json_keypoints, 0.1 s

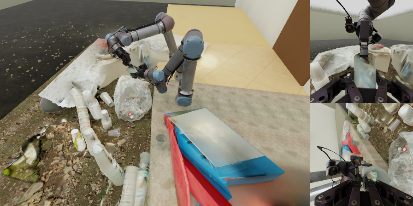R 463 116 483, -64 54 -54, 42 -35 -84, 12. L 437 133 431, 72 -60 -35, -64 -77 -1, 61. Camera 192 1258 1171, 5 -72 -69, -100 -6 0
{"right": {"points": [540.5, 51.3, 548.0, 456.7, 121.9, 496.6, 470.2, 110.6, 469.3]}, "left": {"points": [350.7, 205.4, 472.2, 411.2, 102.4, 430.4, 463.1, 164.3, 430.8]}}

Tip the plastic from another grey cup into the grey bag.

{"right": {"points": [548.7, 45.6, 557.7, 462.5, 118.2, 511.1, 480.6, 102.9, 474.3]}, "left": {"points": [350.7, 205.4, 472.1, 424.4, 118.0, 430.5, 449.9, 148.5, 430.7]}}
